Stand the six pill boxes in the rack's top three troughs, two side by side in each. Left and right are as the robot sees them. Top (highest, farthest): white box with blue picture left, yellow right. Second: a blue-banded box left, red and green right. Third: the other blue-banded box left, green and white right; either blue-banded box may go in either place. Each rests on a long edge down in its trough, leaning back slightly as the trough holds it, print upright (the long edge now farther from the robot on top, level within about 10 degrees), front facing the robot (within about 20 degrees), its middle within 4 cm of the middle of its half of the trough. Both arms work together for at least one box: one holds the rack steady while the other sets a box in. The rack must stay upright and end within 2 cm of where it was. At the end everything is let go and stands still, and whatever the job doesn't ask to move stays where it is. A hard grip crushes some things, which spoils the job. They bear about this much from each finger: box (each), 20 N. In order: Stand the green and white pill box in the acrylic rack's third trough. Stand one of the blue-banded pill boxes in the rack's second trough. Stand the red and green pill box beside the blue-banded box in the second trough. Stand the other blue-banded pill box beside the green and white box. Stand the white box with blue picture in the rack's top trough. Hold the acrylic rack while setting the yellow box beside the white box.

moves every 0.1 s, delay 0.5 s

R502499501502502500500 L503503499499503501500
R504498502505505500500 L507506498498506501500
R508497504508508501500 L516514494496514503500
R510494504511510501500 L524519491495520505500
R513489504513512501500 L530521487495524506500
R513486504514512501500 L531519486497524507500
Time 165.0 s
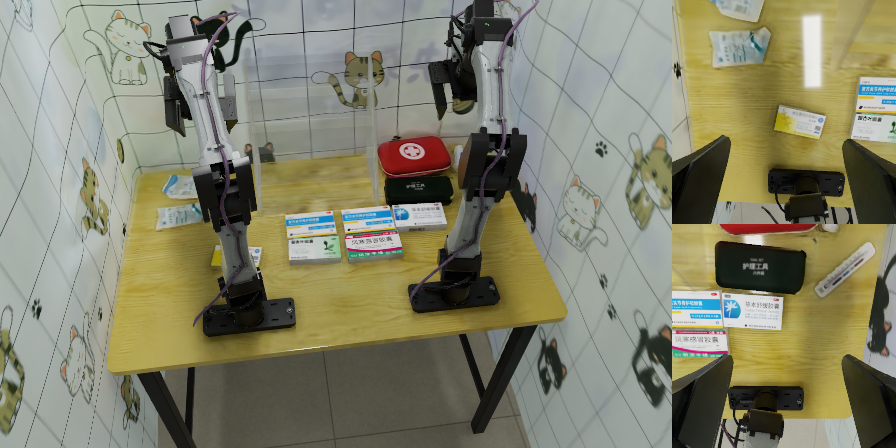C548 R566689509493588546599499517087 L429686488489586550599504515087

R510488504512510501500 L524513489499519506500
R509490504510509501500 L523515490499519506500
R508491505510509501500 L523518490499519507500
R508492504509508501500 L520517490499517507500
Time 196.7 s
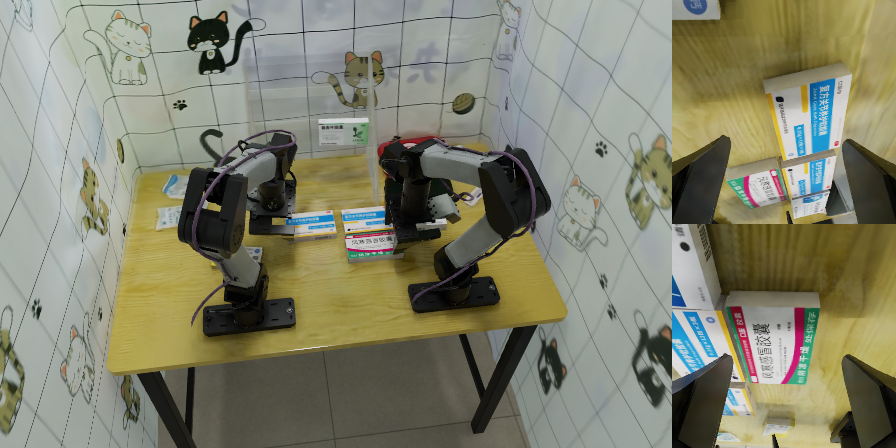C548 R533751470499600504515504401087 L471748477494598520496480598087

R502504490496500499500 L501502489494496496500
R502503492497501499500 L501500489495497496500
R502501494 L501500488495497497500
R502500496 L501500488495497497500
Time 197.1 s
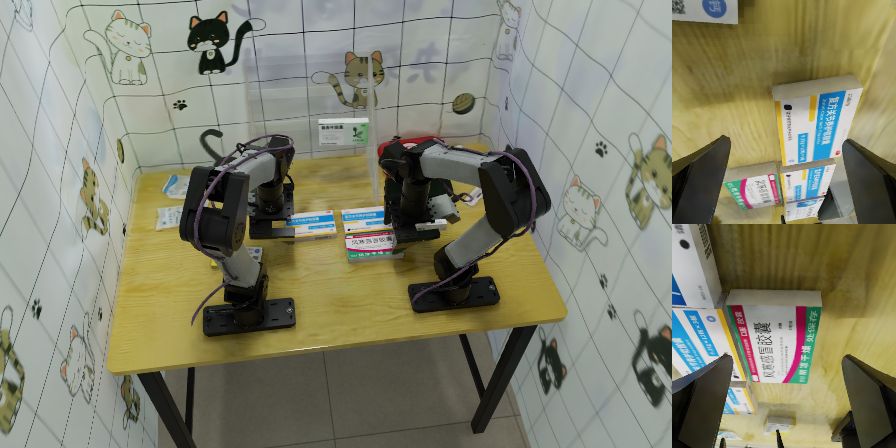C548 R533752470498600504515504401087 L470751476495599515490484598087

R503500497 L501500488495497497500
R502500497 L501500488495497497500
R502500498 L500499489495498498500
L499499490496499499500
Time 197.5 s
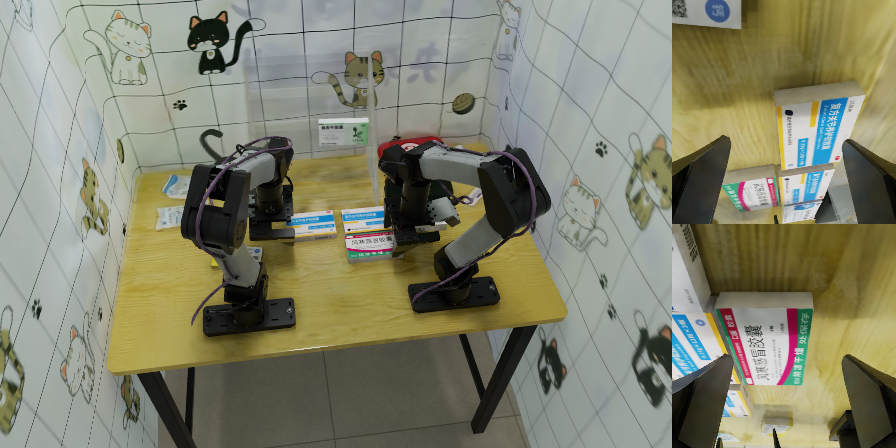C548 R533753469498600502515502401087 L470751476495599515489485598087

L499499493
L499498496
L500498499
hold
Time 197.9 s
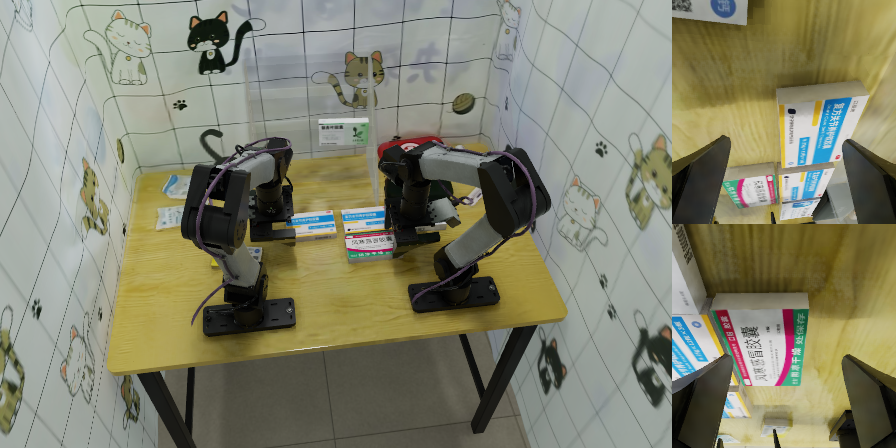C548 R533753468499600501514501401087 L470752476497599513487487598087

hold
hold
hold
hold
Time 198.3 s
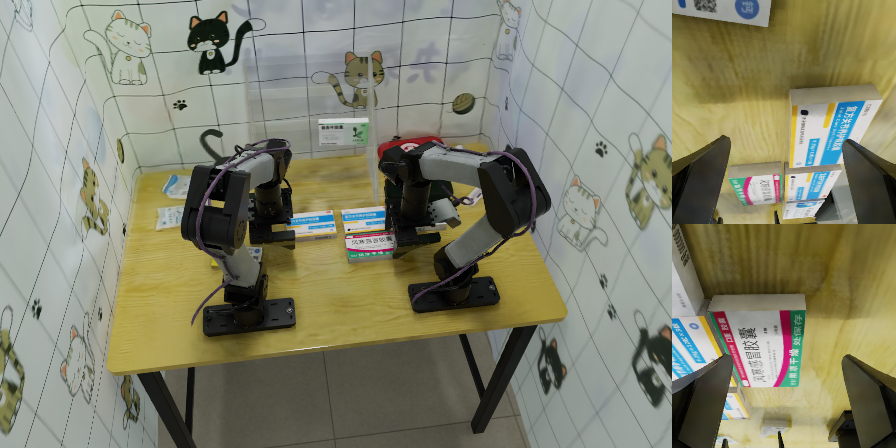C548 R533753468499600500514500401087 L470751473498599510486490599087

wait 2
L501501503501500500494
L502501506501500500494
L505504512501500500489
L508507518500499500489
L511510526501499500489
L515509533503499499489
L515506535505500498489
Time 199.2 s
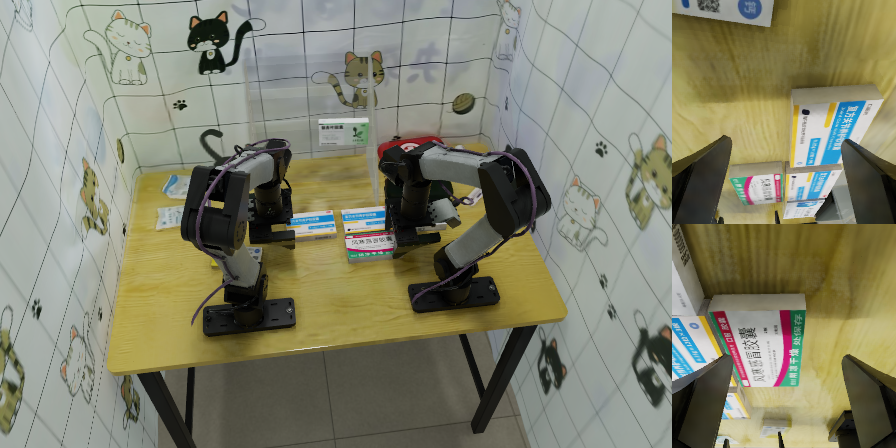C548 R533753468499600500514500401087 L470751473498600510486490598082

L514504533506500498489
L511505526505500498489
L509506521505500499489
L507508517504500499489
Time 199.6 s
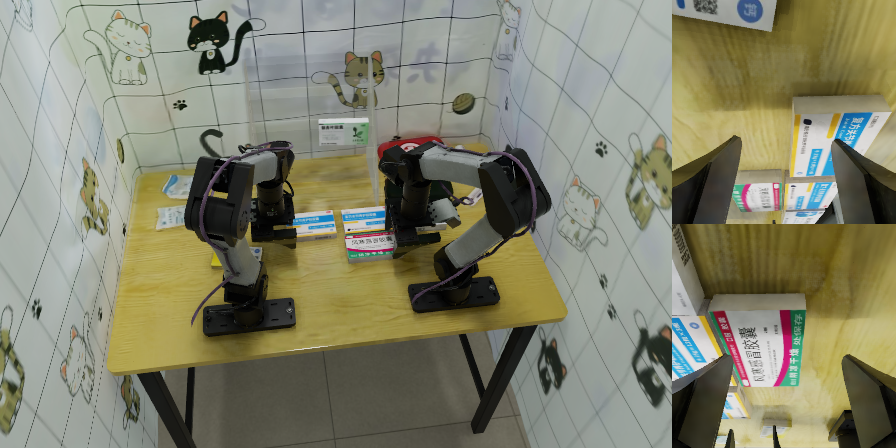C548 R533753468499600500514500401087 L471755474497600505485495599068

L506510515504500499489
L505510512503500499489
L504510509503501499489
L504509507502501500489
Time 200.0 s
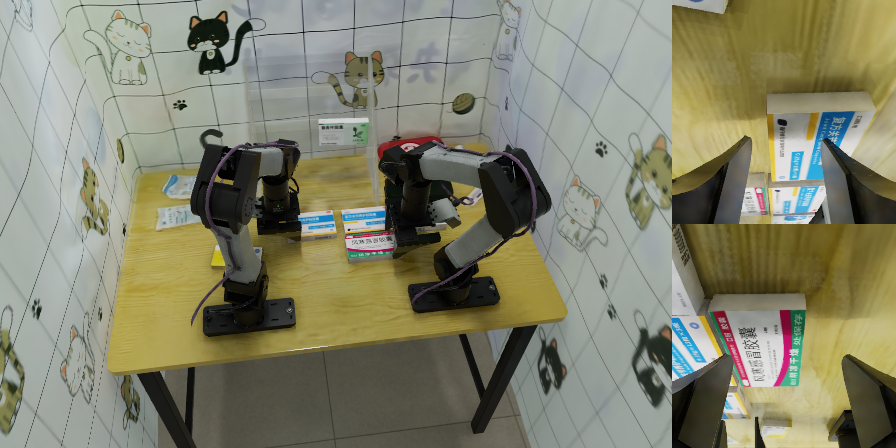C548 R533753468499600500514500401087 L473757480497600506484494599052

L503509505501501500489
L504507504501501500489
L504507502501501500489
L504507496501501500489
